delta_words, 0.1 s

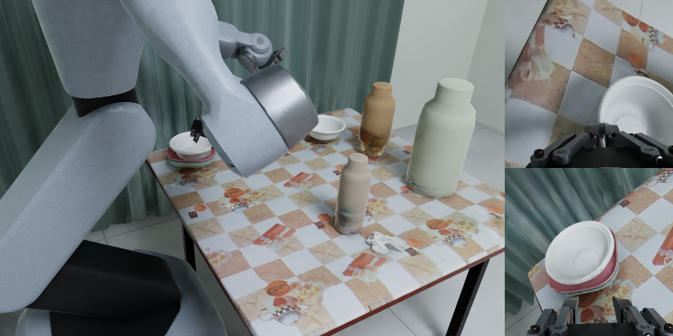R -124 494 962, -26 68 68, 92 38 -4, 39. L 187 562 1276, 61 79 7, 62 -42 -66, 7. Camera 620, 0 51 86, 100 0 0

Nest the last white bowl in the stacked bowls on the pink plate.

R right 0 tipaway 0 open 1 L right 2 up 41 tipright 1 close 7
